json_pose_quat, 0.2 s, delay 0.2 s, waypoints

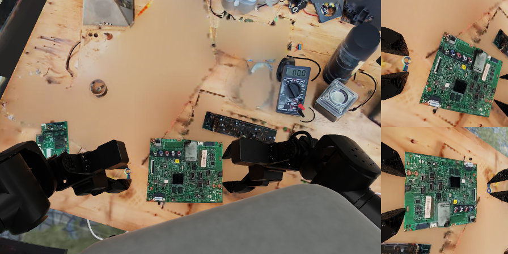R 306 -74 11, 3 55 -84, 100 -5 1, 56. L 306 166 12, 12 -43 -89, -97 -26 0, 27. Camera 149 16 964, 27 -1 -96, -3 -100 0
{"right": {"position": [0.306, -0.074, 0.011], "rotation": [0.194, -0.694, -0.661, -0.210], "gripper": 0.056}, "left": {"position": [0.306, 0.166, 0.012], "rotation": [0.140, 0.772, -0.592, 0.185], "gripper": 0.027}}

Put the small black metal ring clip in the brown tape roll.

{"right": {"position": [0.307, -0.074, 0.012], "rotation": [0.195, -0.694, -0.661, -0.210]}, "left": {"position": [0.305, 0.164, 0.014], "rotation": [0.145, 0.771, -0.592, 0.184], "gripper": 0.000}}
